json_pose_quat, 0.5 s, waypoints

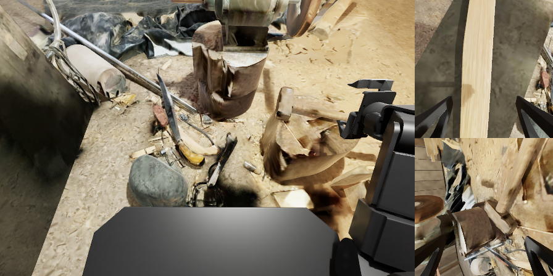R 550 -359 372, 82 -1 -57, -57 -2 -82, 100. L 528 699 590, 49 21 -85, 42 -91 2, 80. Base. Camera 217 24 760, 50 0 -87, 0 -100 1
{"right": {"position": [0.550, -0.359, 0.372], "rotation": [0.322, -0.631, 0.622, -0.333], "gripper": 0.100}, "left": {"position": [0.528, 0.699, 0.590], "rotation": [0.049, -0.937, -0.212, -0.273], "gripper": 0.080}, "base": [0.000, 0.000, 0.000]}

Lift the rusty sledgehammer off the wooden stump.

{"left": {"position": [0.550, 0.569, 0.587], "rotation": [0.062, -0.940, -0.203, -0.267]}, "base": [0.000, 0.000, 0.004]}
